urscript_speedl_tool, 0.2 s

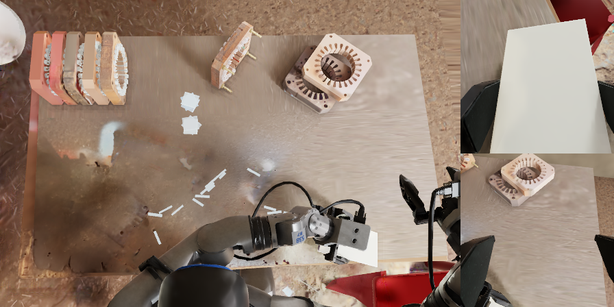R 363 616 90, -14 60 79, 99 1 17, 82. L 300 833 -23, 73 63 -26, -30 -4 -95, 76. Camera 860, 5 98 20, 100 -5 0

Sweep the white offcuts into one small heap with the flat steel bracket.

speedl(in_tool([0.000, 0.000, 0.000, 0.00, 0.00, 0.00]), a=5) # right
rq_move(0) # right
speedl(in_tool([-0.040, -0.002, 0.024, 0.00, -0.01, -0.02]), a=5) # left
rq_move(64) # left
